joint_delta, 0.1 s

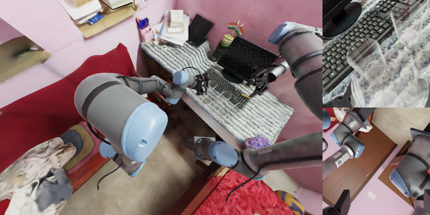R joints -111 -114 -81 -144 116 327, 334 -453 285, -63 71 -32, -42 -65 -63, 87. L joints -122 -118 -112 2 60 50, 439 -277 143, 23 -73 -65, -96 -5 -28, 73. Camera 69 13 754, 30 4 -95, 6 -100 -2

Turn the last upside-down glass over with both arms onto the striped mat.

R500500500500500500501 L542467496526456396460
